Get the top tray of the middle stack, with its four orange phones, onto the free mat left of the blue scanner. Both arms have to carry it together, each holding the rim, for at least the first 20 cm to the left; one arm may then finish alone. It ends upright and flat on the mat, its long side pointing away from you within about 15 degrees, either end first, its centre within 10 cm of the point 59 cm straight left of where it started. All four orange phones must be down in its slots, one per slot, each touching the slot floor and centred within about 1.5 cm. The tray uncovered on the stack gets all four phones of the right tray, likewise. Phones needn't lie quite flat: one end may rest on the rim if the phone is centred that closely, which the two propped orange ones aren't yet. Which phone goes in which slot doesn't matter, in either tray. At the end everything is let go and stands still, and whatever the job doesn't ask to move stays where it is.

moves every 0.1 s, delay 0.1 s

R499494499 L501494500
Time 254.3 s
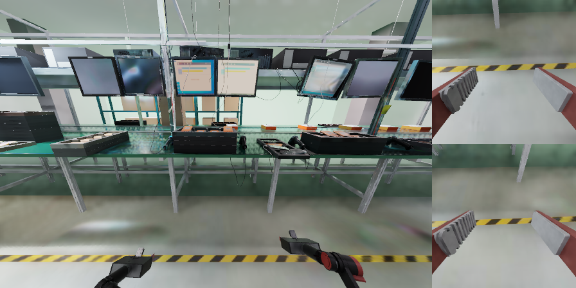C516 R605680382504568573600499496070e604640258 L404695370502569572600500497070e397642244 E500515

R496490497 L503486502
R495489497498499500500 L503485502
R496493498 L502488502499500500500
R496492498 L502488502
R495489497 L503485502
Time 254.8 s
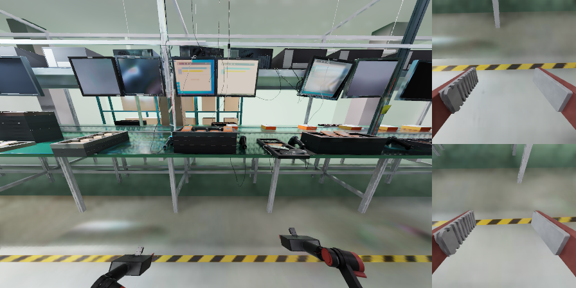C516 R603675382503569572600499496070e604640259 L404691369501570571600500498070e397642245 E500515

R496488498 L503485502
R496488498498500500500 L503485502499501500500
R495488497 L503484502
R496493498 L502488502
R496493498499499500492 L502489501500500501494
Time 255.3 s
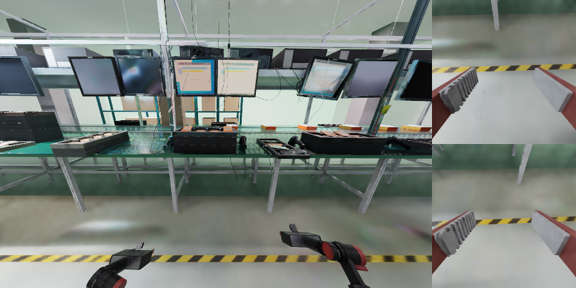C516 R602668381504570571600499496070e604639261 L405684370502571570600500497070e396642247 E500515

R496489497499499500492 L503486501499500501494
R496488497 L503484502
R496489497498500500500 L503484502
R496488497 L503484502
R495488498 L503484502
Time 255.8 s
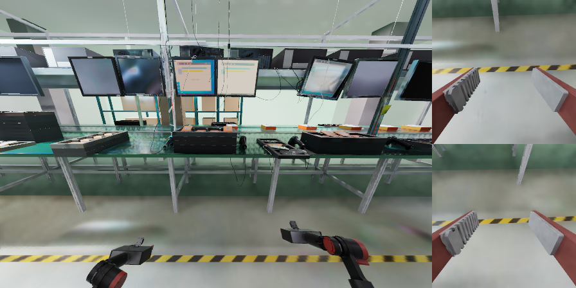C516 R601661380504571570600499496063e604638264 L406677370501572569600501497065e396642250 E500515

R495488498 L503484502499500500500
R496491498498500500500 L502488501
R496492498 L503487502
R496489497 L503485502
R496488497 L503484502
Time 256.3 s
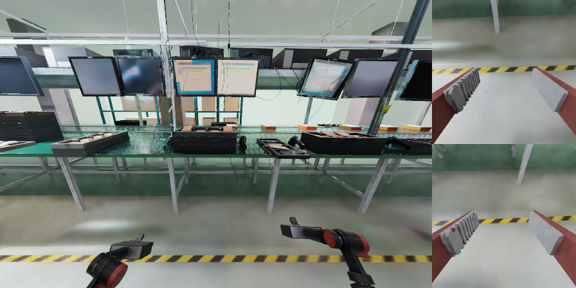C516 R600655380504572569600499496063e603637268 L407671370501573568600501498065e397642253 E500515

R496488497498499500500 L503485501499500500500
R496488497 L502485501
R496488498 L503484502
R495488498 L503484502
R496488497 L502484501499500500500
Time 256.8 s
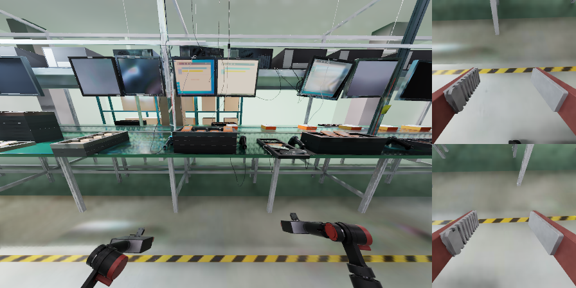C516 R599648379503573568600499496063e603635272 L408663371501574568600501498065e398641258 E500515

R497494498499499500500 L502490501
R497494498498499500493 L502489501500501500493
R496489498498500500493 L503486501500501500493
R495488498 L503484502
R496488497 L503484501
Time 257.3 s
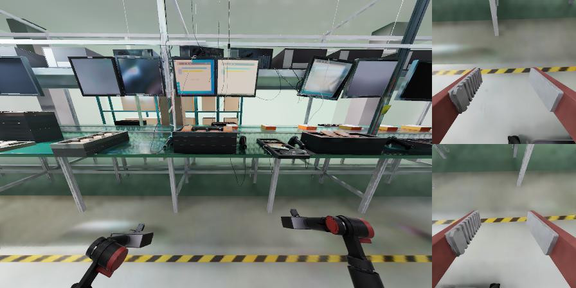C516 R598642378503574567600499496057e602633276 L409657371501575567600500497060e398641263 E500515

R496488497 L502484501500500500500
R495488498498499500500 L502484501
R496488498 L503484502499500500500
R496487497 L503484501
R497494498 L502490501
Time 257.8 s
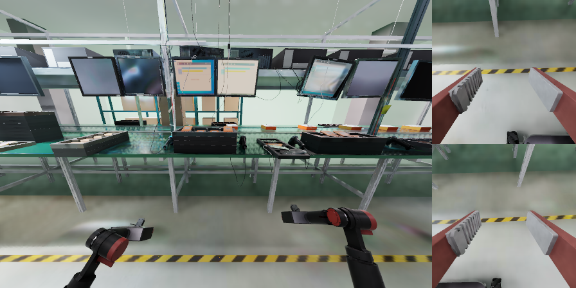C516 R596634377503575566600500496057e602630282 L410650371501576565600500498059e399639269 E500515

R497494498 L502490501
R496490497498500500500 L502486501
R495488498 L503484501499500500500
R495488498 L503484501
R496488497 L503483502
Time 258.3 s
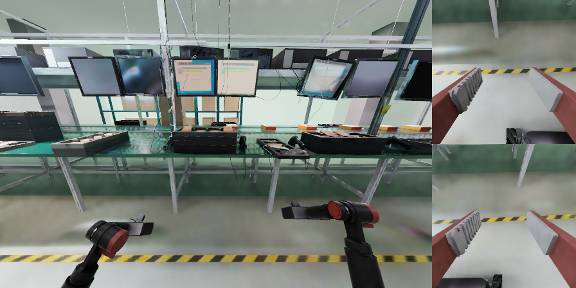C516 R595629377503576565600500495057e601628287 L411644372501577564600500498059e401637275 E500515

R496488497498499500500 L503484501
R496488498 L502484501
R496487498 L502484501499500500500
R496493498 L502490501
R496494498499500500493 L502490501500501500493
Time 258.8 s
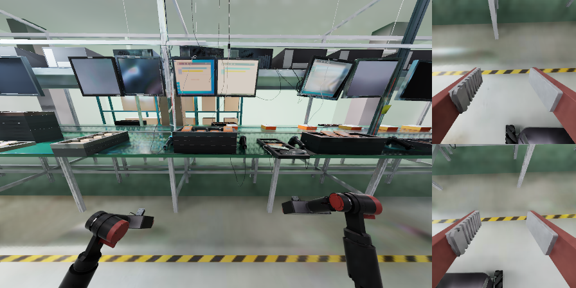C516 R594622376503577564600500496057e600623292 L412636373501577564600500498059e402634282 E500515

R496490497498500500493 L503486500500501500493
R496488497 L503485500
R496488498 L502484501
R496487498 L503484501500500500500
R496487497498499500500 L503484501
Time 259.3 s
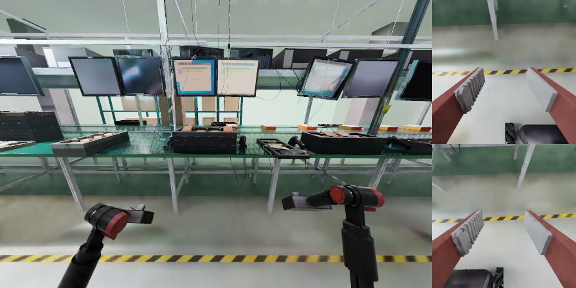C516 R593615375503578563600500495051e599619297 L413630373501578563600500497053e403631287 E500515

R495488497 L502484501499500500500
R495488498 L503484501
R497494498 L502490500
R497493498 L502491500
R496490498498499500500 L503487500
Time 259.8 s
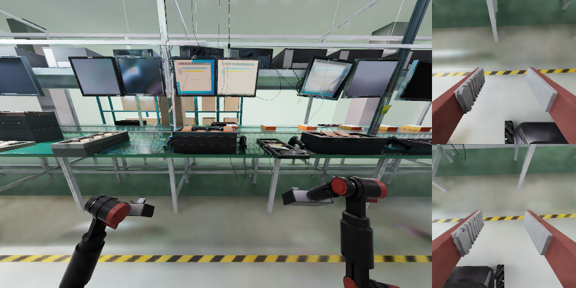C516 R592609374503578562600500496050e599614302 L414624373501578562600500497053e405626294 E500515

R496488498 L503484501500500500500
R496487497 L502484501
R495488497 L502484501499500500500
R495488497498500500500e490489509 L503484500
R496488497e489488509 L503484500
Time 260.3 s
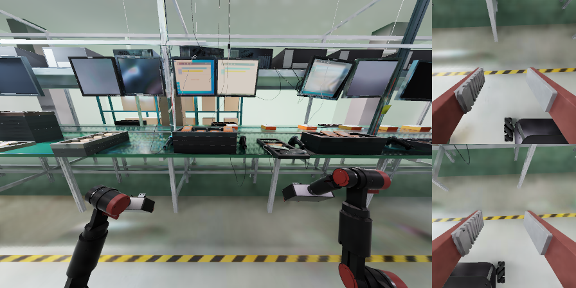C516 R590602373503579561600500496050e598608306 L415617373501579561600501497053e407622300 E500515

R495488498 L503484501
R496494498 L502490501
R497493498499499500493 L502490500500500500494
R496489497498499500493 L502487500499500500494
R495488497 L502485500
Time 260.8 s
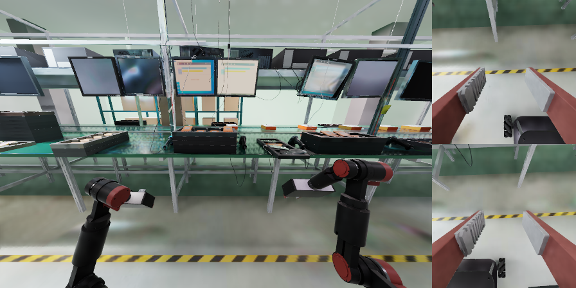C516 R589596373502580559600500496046e595603310 L416611374501580560600501497049e408617305 E500515

R495488498 L502484500
R495488498499499500500 L503484500499500500500
R495488497e488487506 L503484500
R495488497498499499500e480487505 L503484501
R494488497 L502485500
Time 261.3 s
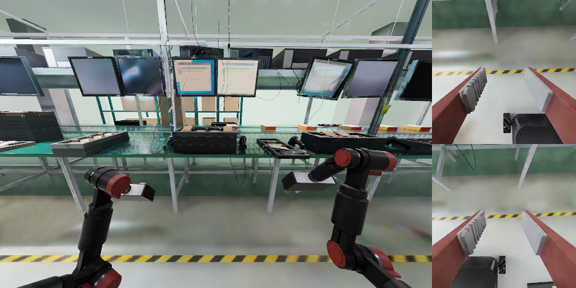C516 R588589372503581558600500496044e592596313 L417603374501581559600500498048e410610310 E500515

R494488497 L503485500
R495487497498500500500 L503484500499501500500
R495487497 L503484499
R494486497 L503483499
R494487497498499500500 L503483499499500500500
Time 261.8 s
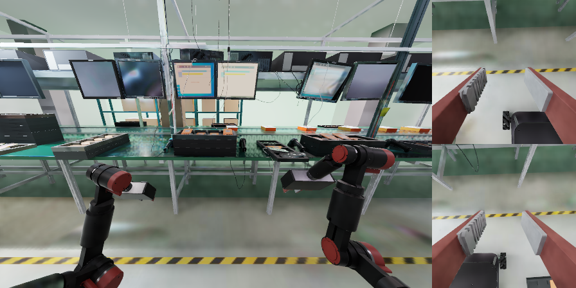C517 R587593367503582557600500495044e589600310 L419608371502581558600500497048e412614308 E500515

R495487497 L503483499
R495487497e487485499 L504483500
R494487497e486485498 L503484500
R493487496498499501500 L503484499499500500495
R494487496 L504484498499500500495
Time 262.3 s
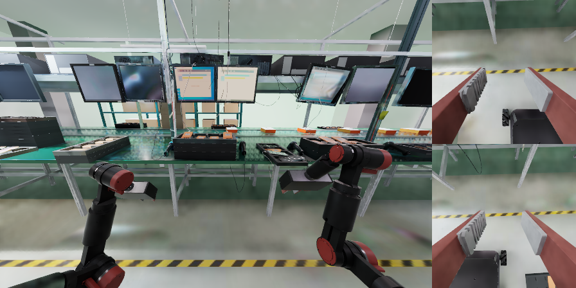C517 R580593365502583556600500497044e582598309 L416607368501582557600500498046e409612305 E500515

R494487497498500500500 L504483499
R494487497 L504484499499500500500
R494486497 L504484499
R494487497498499500500e488484498 L504484499
R494487497e487484498 L504484498
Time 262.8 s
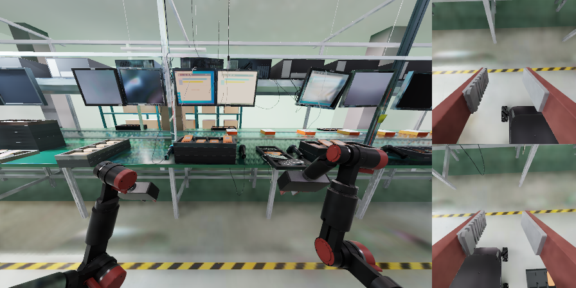C517 R581594365502584554600500496044e582598309 L420608370502583555600500497043e413612307 E500515

R493487497 L504483498499500500500
R493487496498499499500 L504484498
R494487496 L505484498
R494487497 L505484498499500501500
R493487497498499500500 L505484498
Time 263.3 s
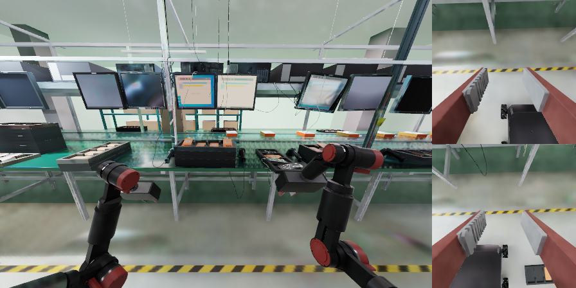C517 R579594365502585552600500496044e579598310 L423608370501584554600500497043e415611308 E500515

R494487496e487484497 L505484498499500500500
R494487496e486484497 L505484498
R493487497498500501500 L505484498
R493487497 L505484498499501500500
R493487497 L505484498
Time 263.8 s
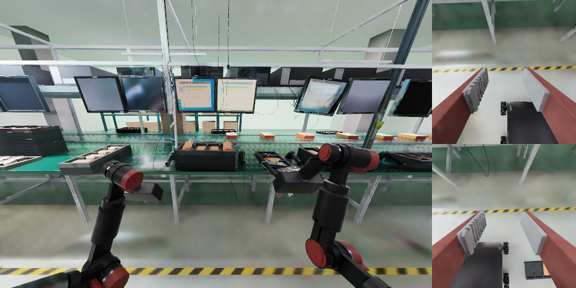C517 R579594364502587550600500496044e577596310 L428607370501585552600500497043e419609309 E500515

R494487496498499500500 L505483498
R494487496 L505484497499500500500
R493487497e487484496 L505484497
R493487497498499500500e486484496 L505484498
R493487496 L505484497499500500500
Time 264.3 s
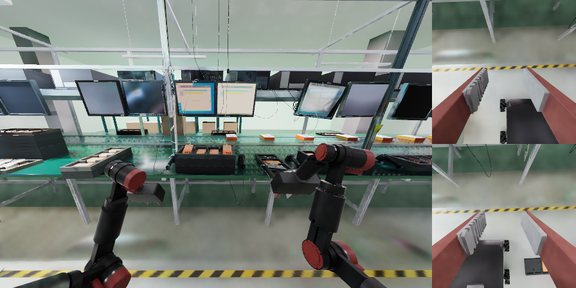C516 R574594362502588548600500496044e572596308 L427608368502586550600500497043e418609308 E500515

R494487496 L505485497
R494487497498500499500 L505484498
R495493497 L503490498
R495492497 L503490498499500500500
R494489497e488487496 L505487498
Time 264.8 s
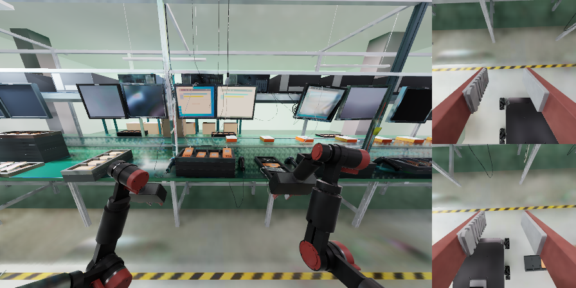C517 R571596362502588547600500496044e569596308 L429610367501587549600500497043e419610308 E500515

R494487497498499500500e486483495 L506483498
R493487496 L505484497499500500500
R493487496 L505484497
R494487497498499500500 L505484498499500500500
R494487497 L505484498
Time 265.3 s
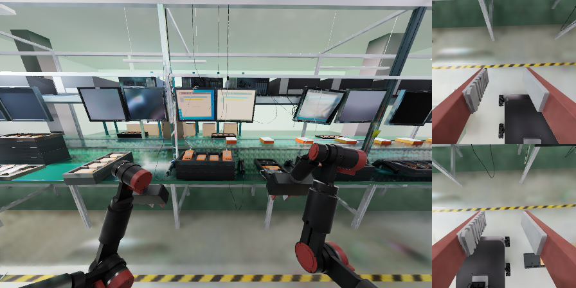C516 R569595360502589545600500496044e565595306 L431609365501588547600500498043e421609307 E500515

R494487496 L506484497499501500500
R495493497e489490496 L504490498
R495492497498500500500e487488495 L503490498
R494489496 L504487498
R493487496 L505484498499500500500
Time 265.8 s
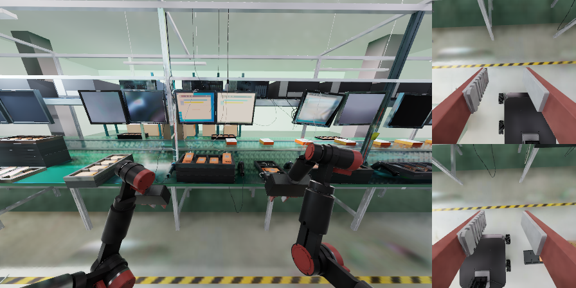C517 R569596361501590543600499498044e565595306 L436610363500589546600500499043e426609305 E500515

R493487497498499500500 L505484497
R494487497 L506483497
R494487496 L506484497499500500500
R494487496498499500500e489483495 L505484497
R494487496e488481494 L505484498499500500500
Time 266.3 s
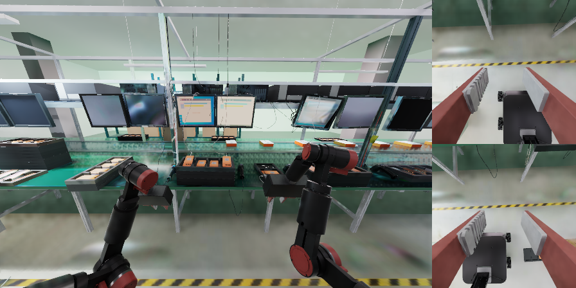C516 R564595357503591542600500494044e558592303 L436608364502590544600500496043e423606307 E500515

R495492497 L503490499
R495492497 L503489498
R494489497498499500500 L505486497
R493487497 L505484498499500500500
R494486496 L505484498
